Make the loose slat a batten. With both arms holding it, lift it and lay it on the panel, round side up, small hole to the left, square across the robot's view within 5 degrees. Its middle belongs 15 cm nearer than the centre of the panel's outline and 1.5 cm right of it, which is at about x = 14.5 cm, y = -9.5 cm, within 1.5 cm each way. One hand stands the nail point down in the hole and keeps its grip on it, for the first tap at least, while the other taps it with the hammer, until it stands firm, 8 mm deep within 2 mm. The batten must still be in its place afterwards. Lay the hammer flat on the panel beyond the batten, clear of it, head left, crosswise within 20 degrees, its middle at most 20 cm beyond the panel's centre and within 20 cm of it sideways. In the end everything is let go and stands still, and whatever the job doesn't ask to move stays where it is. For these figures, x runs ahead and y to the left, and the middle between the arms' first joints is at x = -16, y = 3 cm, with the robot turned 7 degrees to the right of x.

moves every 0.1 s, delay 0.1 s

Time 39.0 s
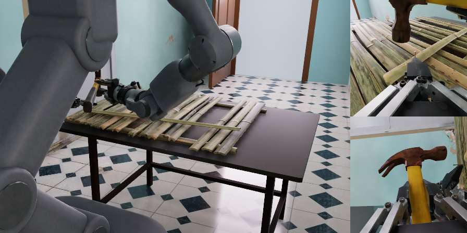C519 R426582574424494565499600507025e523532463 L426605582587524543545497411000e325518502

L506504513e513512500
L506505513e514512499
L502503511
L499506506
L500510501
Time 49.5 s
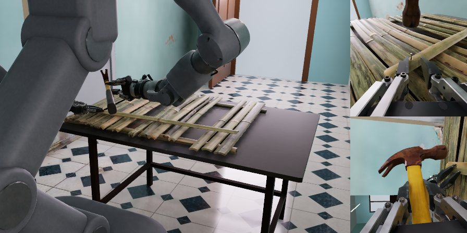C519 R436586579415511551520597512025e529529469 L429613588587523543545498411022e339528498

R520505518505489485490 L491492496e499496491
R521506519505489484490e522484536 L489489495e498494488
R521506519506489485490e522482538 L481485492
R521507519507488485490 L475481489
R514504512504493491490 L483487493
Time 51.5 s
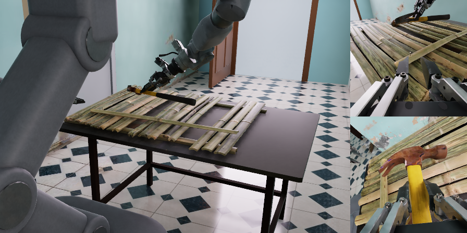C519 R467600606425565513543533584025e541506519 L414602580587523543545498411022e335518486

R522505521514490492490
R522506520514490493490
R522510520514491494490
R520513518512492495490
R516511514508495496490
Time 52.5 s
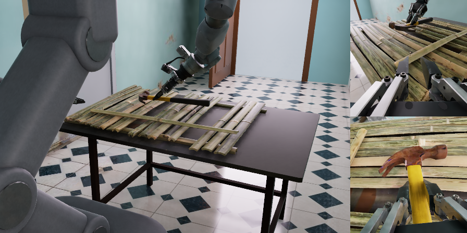C519 R478610616431570516523501597025e533506529 L414601580587524543545498411022e337519484

R504507504 Le505502498
R504507504 Le505502498
R504508503
R504506503
R503503503
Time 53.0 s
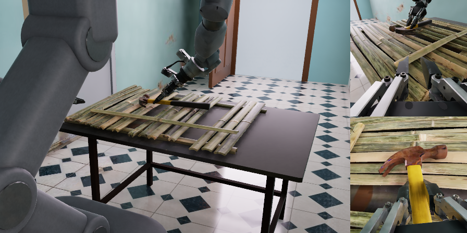C519 R478613616431571515522501597025e530507531 L414602580587524543545498411022e338520484

R503501503
R504501503
R504501503
R503500503
R503500502
R502500501
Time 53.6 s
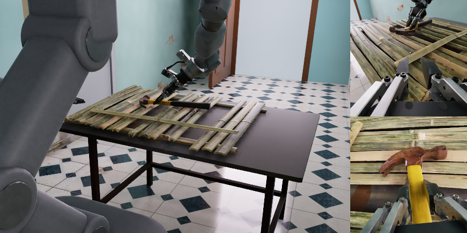C519 R478614617431571516523500597025e530507531 L414601580587523543545498411022e338520484

hold
hold
R501499501500501500523
R501499501500501500523
R500500500500500500521
R501502499500500499508
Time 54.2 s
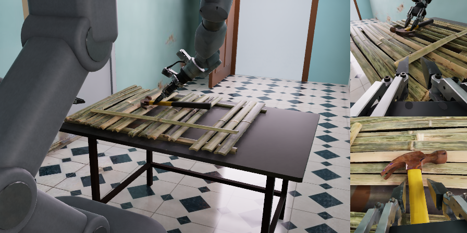C519 R479613617431570517524500597043e530507531 L414601580587523543545498411022e338520484

hold
hold
hold
hold
R502491499
R504480498
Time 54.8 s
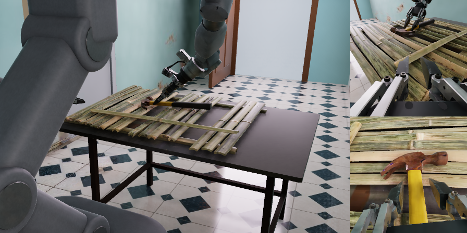C519 R479613617431571517524500597047e530507530 L414601580587523543545498411022e338520484

R508465499
R509457500
R509452501
R508451500
R504469500
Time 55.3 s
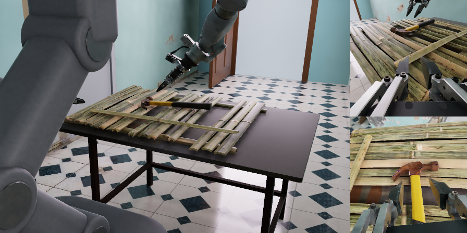C519 R483596615432571517524500597047e542499524 L414601580587523543545498411022e338520484

R501488502
R498499500
hold
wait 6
L512507507500500500490
L523513513500500500490
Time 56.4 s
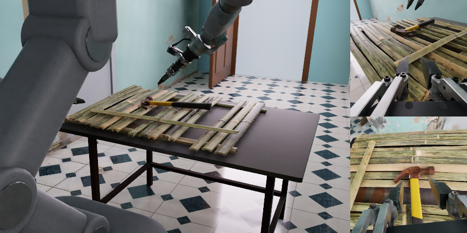C519 R484591616432571517524500597047e546496523 L414602580587524543545498411021e338520484

L520510511500500499493
L516509509
L515511509
L517509509e504509513
L512508507e500505512
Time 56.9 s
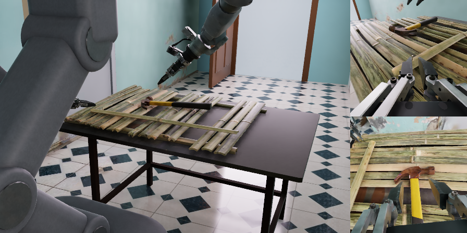C519 R484591616432571517524500597047e546496523 L424607586587523543545498411013e344527489

L509507504
L508506504
L507505504
L506505503
L503504501e496500506
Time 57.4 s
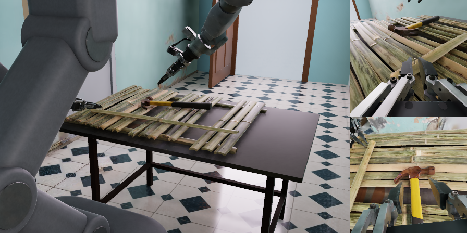C519 R484591616432571517524500597047e546496523 L428609589587523543544498410013e345529493

L504504501e495500506
L505504501
L506503502
L503502501
L501502499
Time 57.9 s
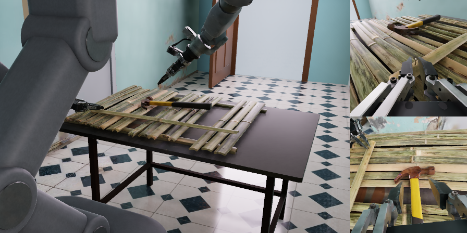C519 R484591616432571517524500597047e546496523 L430611590587523543545498410013e345530495

L500502499
hold
hold
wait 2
L499501499500500500488
L499502499500500500488
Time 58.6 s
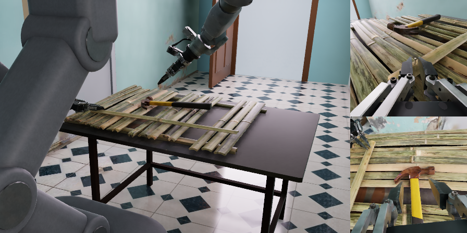C519 R484591616432571517524500597047e546496523 L430611590587523543545498411010e345530496

L499502500499500500493
hold
L499502498
L498502496
L498502495
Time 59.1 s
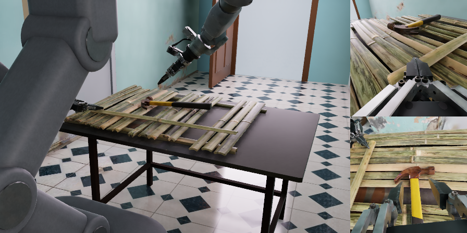C519 R484591616432571517524500597047e546496523 L430611590587523543545497411002e345530496

L497502494
L497502494e493496500
L497502493e493496500
L498502495
L499502497
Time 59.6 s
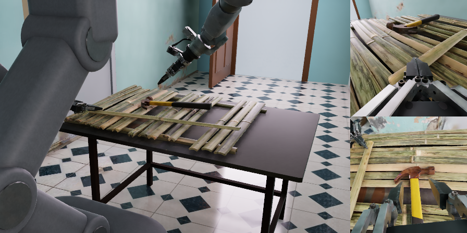C519 R484591616432571517524500597047e546496523 L429612588587523543545497411002e343529495

L499502498
L499502498
L499502498
L499502498
L499502498
L499502498
L499502498
L499501499
hold
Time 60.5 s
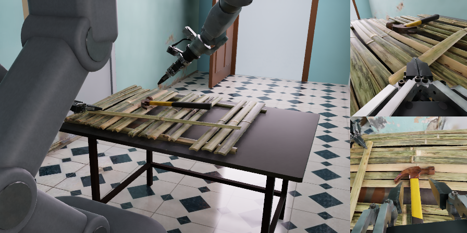C519 R484591616432571517524500597047e546496523 L429612588587523543545497411002e343529495

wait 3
L500501500
L500501501
L500500501
L500499501
L500498501500500500514
L500497501501500500509
L498495501501500500506
